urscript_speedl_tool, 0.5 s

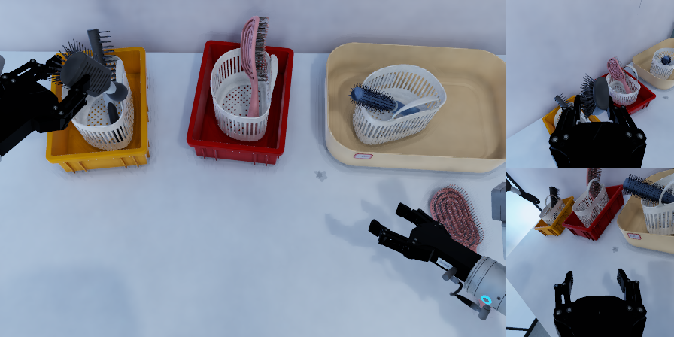R 227 711 249, -68 35 65, 73 45 52, 72. L -224 505 366, 44 28 85, 84 19 -50, 38. Camera 852, 2 90 43, 100 -2 0

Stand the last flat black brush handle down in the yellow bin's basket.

speedl(in_tool([-0.023, 0.069, -0.092, -0.38, -0.39, 0.04]), a=5) # right
rq_move(0) # right
speedl(in_tool([-0.066, -0.093, -0.012, 0.50, 0.13, -0.15]), a=5) # left
rq_move(255) # left
